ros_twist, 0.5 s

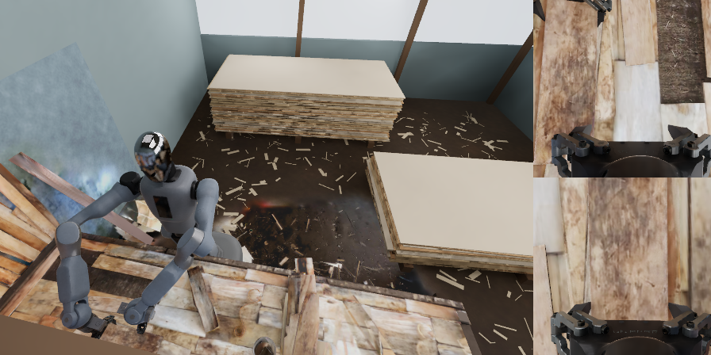R 594 -214 8, 1 4 -100, 99 -10 0, 102. L 512 -4 108, -18 -22 -96, -98 8 17, 103. Camera 855 617 1481, -71 -9 -70, -12 99 0

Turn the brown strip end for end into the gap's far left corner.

right_twist: {linear: {x: -0.018, y: 0.002, z: 0.051}, angular: {x: 0.00, y: -0.02, z: 0.00}}
right_gripper: {position: 0.091}
left_twist: {linear: {x: 0.004, y: -0.015, z: -0.004}, angular: {x: 0.01, y: 0.00, z: -0.02}}
left_gripper: {position: 0.103}
